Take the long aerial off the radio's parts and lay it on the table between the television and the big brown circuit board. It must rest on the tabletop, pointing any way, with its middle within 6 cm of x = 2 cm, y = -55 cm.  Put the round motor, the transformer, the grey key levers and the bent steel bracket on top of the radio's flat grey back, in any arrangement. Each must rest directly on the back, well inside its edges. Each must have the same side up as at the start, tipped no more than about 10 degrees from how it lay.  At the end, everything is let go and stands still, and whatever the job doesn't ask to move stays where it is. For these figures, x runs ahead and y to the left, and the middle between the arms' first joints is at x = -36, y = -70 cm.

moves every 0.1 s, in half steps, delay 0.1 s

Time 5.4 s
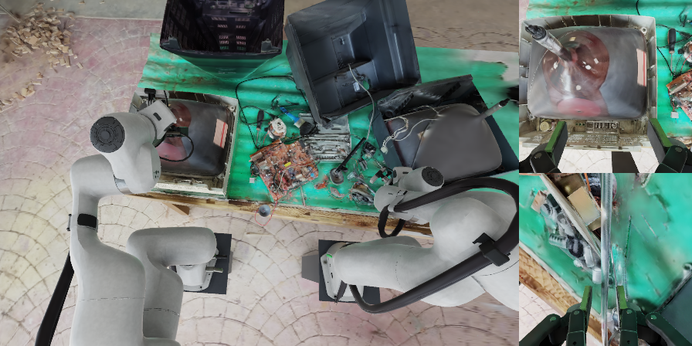C571 R632784317500600500570500571033e603625259 L425693354501587549600501495091e435651203

R506510497
R504506498
R504504498500498500467
R502504500500498500467
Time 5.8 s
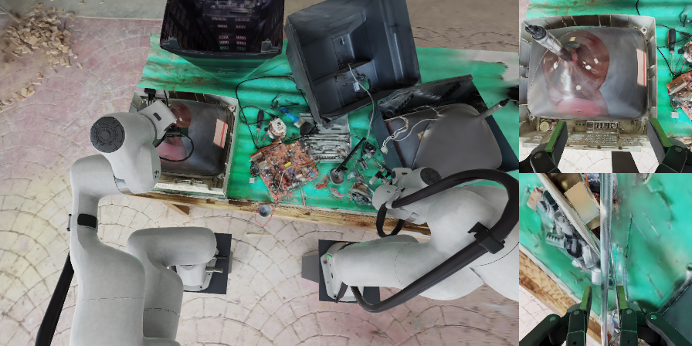C571 R633785317501600500570500572030e603625262 L425693354501587549600501495091e435651203

R502502500500498502470
R500502498500498502480
R500502498500498502489
R500502498500500500490
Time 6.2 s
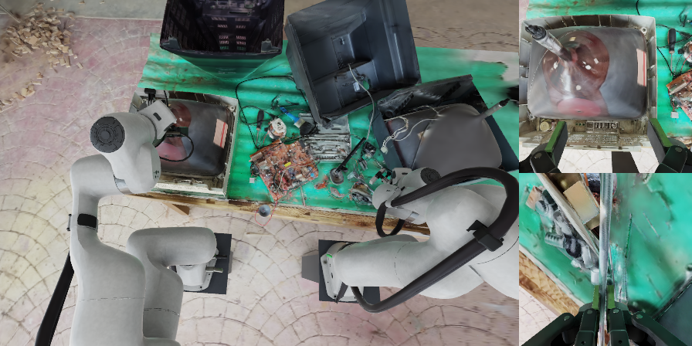C571 R633785317500600500570500572010e603625263 L425693354501587549600501495091e435651203

R500482498500500500490
R500464498
R500436498
R500412500e510516312
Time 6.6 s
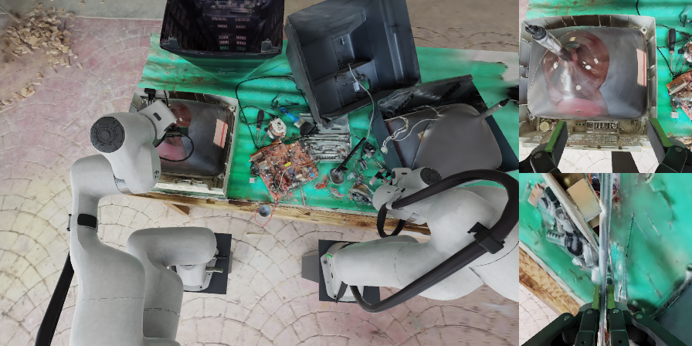C571 R633783316501600498568501574010e603625257 L425693354501587549600501495091e435651203

R503386506504506502490e503530278
R503370506506506501490
R501378506506506499490
R502394502506506499490
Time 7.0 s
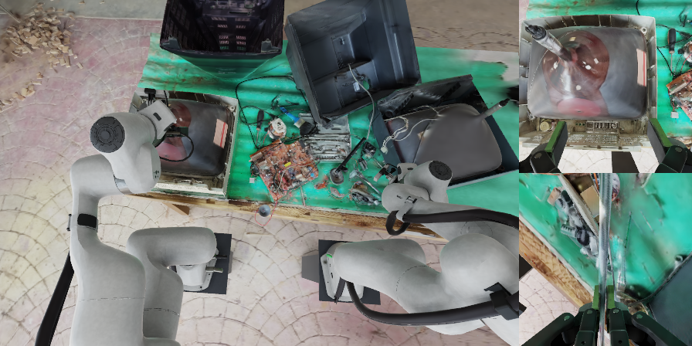C571 R632770318499600498568503574010e604628238 L425693354501587549600501495091e435651203

R506426495506506497490
R507454491502506496490
R509474489499506494490
R509484489497506494490
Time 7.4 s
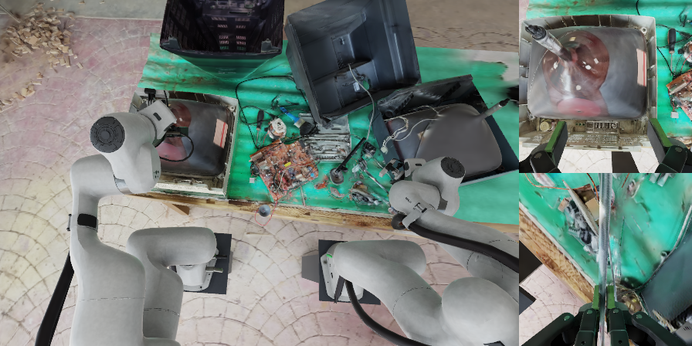C571 R632763319497600501568501574010e603631224 L425693354501587549600501495091e435651203

R509488489497506494490
R511488487497506494490
R509488489497504494490
R507490493
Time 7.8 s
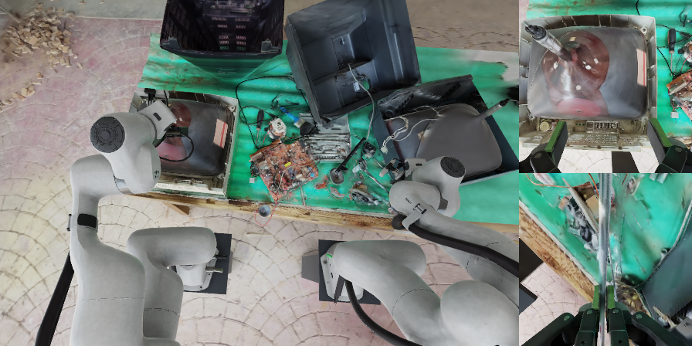C571 R633762317499600500569501572010e602632223 L425693354501587549600501495091e435651203

R504494498
hold
hold
hold
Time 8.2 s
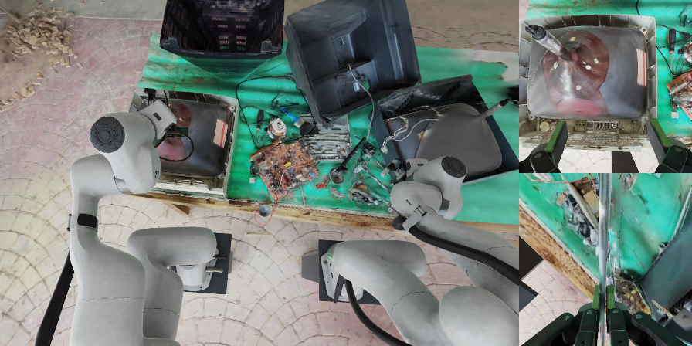C571 R633761317500600500570500572010e601633221 L425693354501587549600501495091e435651203

R498504500
R498504500
R498504500
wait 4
R485486508500502502490
R469470513500506502490
R442444522501510506490
R419422533501514510490
R407410538501516512490
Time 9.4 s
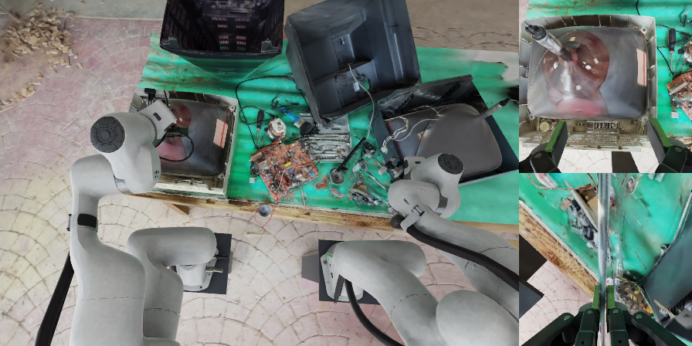C571 R628757319500600498572501569010e601634219 L425693354501587549600501495091e435651203

R406406540501516512490
R410412540501516512490
R411420538501514512490
R413428535499514510490
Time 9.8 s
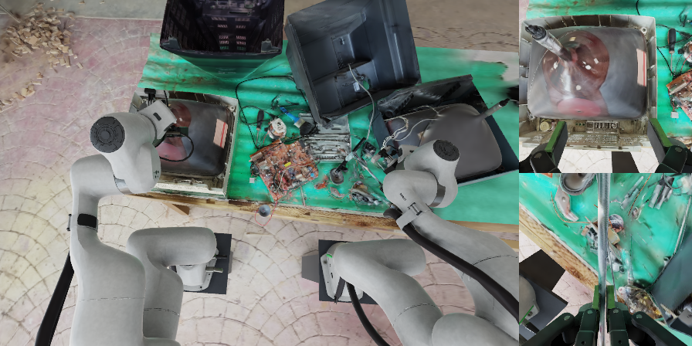C571 R615745324496600499577504564010e602637214 L425693354501587549600501495091e435651203

R415432533499514510490
R413438533499514510490e529504507
R413440533499512510490e528500513
R411444532497512512490
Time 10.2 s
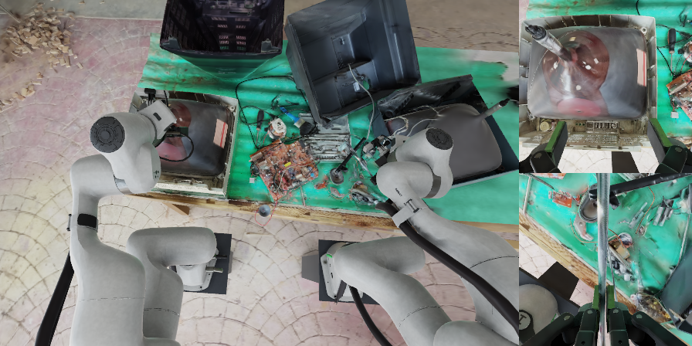C571 R603738329493600500581506559010e605638214 L425693354501587549600501495091e435651203

R409446532497512512490
R407450532497512510490
R407456532497512510490
R405462532495512509490
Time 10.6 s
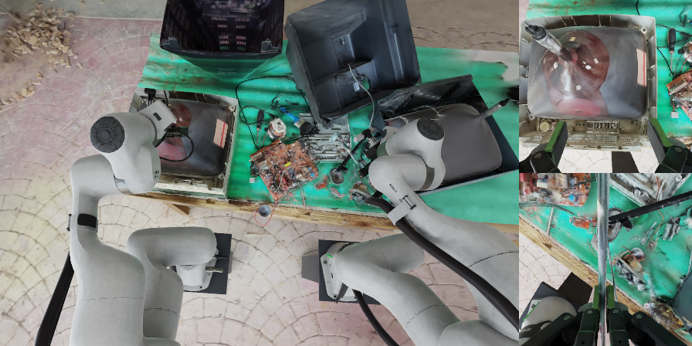C571 R591732333489599501584509554010e607637216 L425693354501587549600501495091e435651203

R405468532493512509490
R403474534493512509490
R401478537495512509490
R402484539495512509490
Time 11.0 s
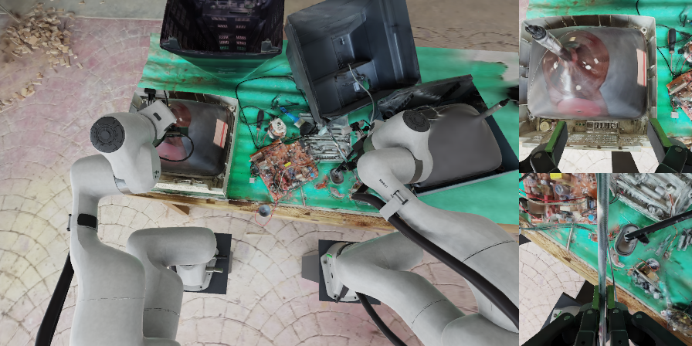C571 R577728336486599500586512549010e608635221 L425693354501587549600501495091e435651203

R400488541497512508490
R398494539497512508490
R396498539497512508490
R395502537497514508490
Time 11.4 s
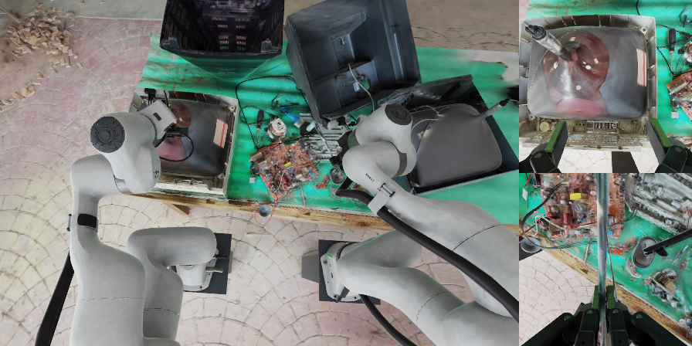C571 R564727339483599500588515544010e607631228 L425693354501587549600501495091e435651203

R395506537497514508490
R395512535497514508490
R395516533497512508490
R395520531499512508490
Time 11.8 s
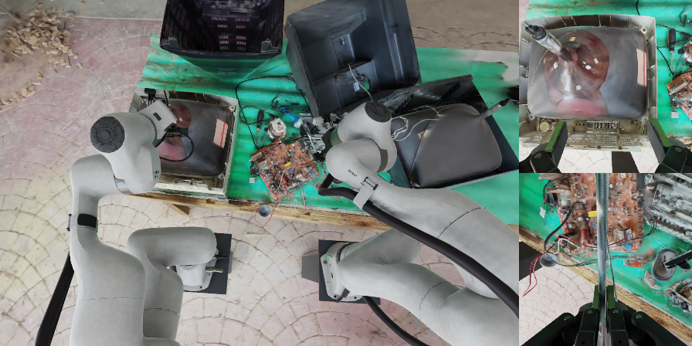C571 R550729342480598500590518539010e604628235 L425693354501587549600501495091e435651203

R395522531499512508490
R395526529497512508490
R396528527497514508490
R396532527497514508490
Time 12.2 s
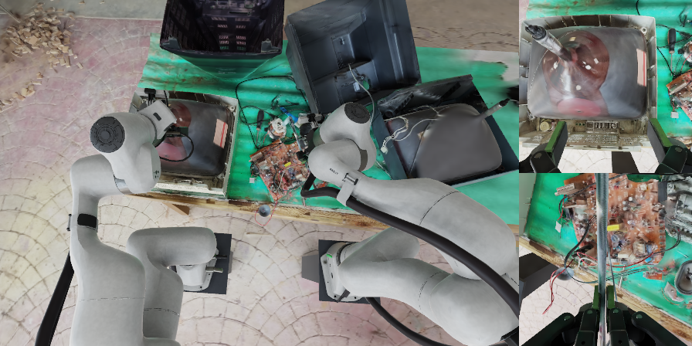C571 R537733344477597501592521534010e600625243 L425693354501587549600501495091e435651203

R398536525497514508490
R398540523497512508490
R400542523497512508490
R400546523499512508490
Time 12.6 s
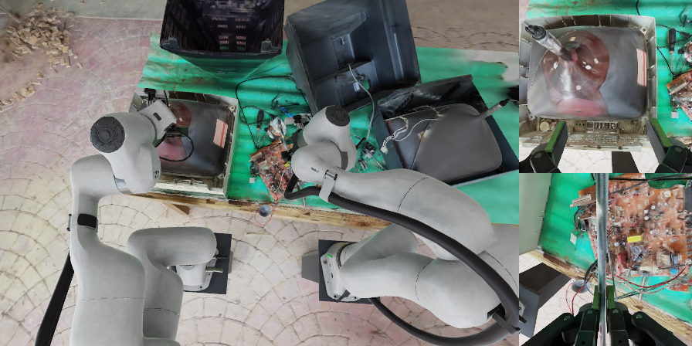C571 R522740346474597501593525528010e592624253 L425693354501587549600501495091e435651203

R402548521499514508490
R401552519499514508490
R403554518497514506490
R405558518497514506490
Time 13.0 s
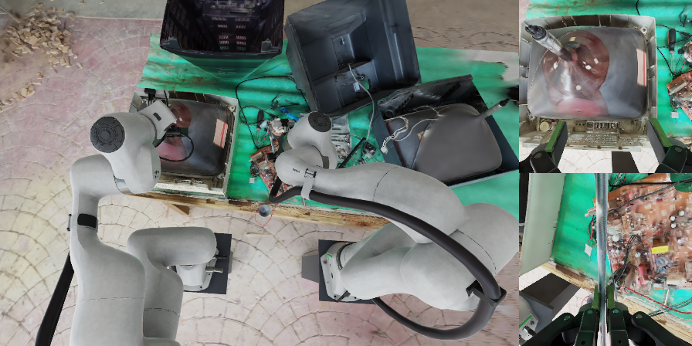C571 R511746346472596502593527524010e585624260 L425693354501587549600501495091e435651203

R407560518499514506490
R409564518499514508490
R411566515499514508490
R413570515499512508490
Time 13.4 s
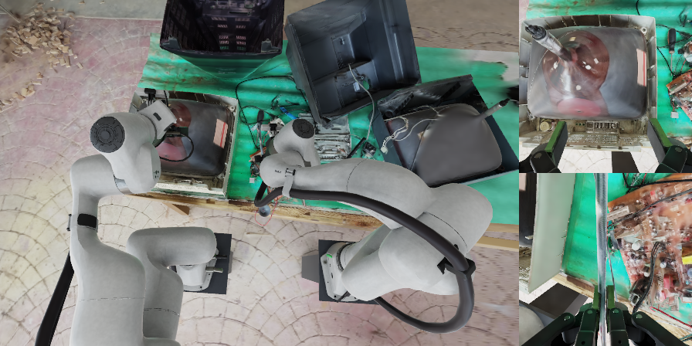C571 R499756346469595503594530517010e575625269 L425693354501587549600501495091e435651203

R417572515499512506490
R419576517499510506490
R423580516501510506490
R427584516501510508490
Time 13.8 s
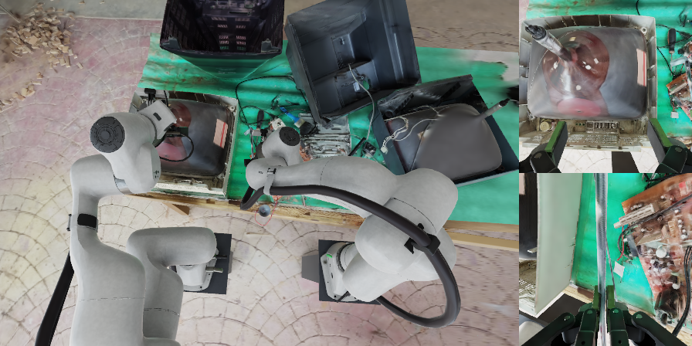C571 R490764345467594504594532512010e565629275 L425693354501587549600501495091e435651203

R431588515501510508490
R441588516503508506490
R454582517503508506490
R464572520502506504490
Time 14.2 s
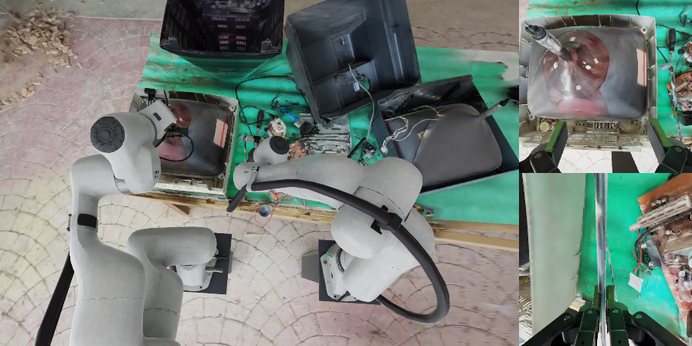C571 R482776344465594505593535507010e556634282 L425693354501587549600501495091e435651203

R476548521502504504490
R482540522502504504490
R486532522503504506490
R488532519503504506490
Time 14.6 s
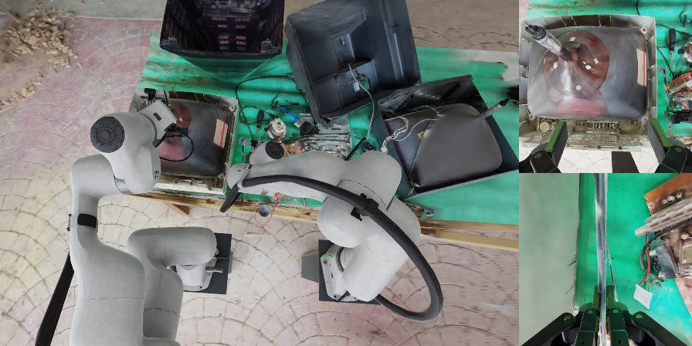C571 R480782345464593505593536505010e551638287 L425693354501587549600501495091e435651203

R490530517
R492526517
R492524515
R494524515
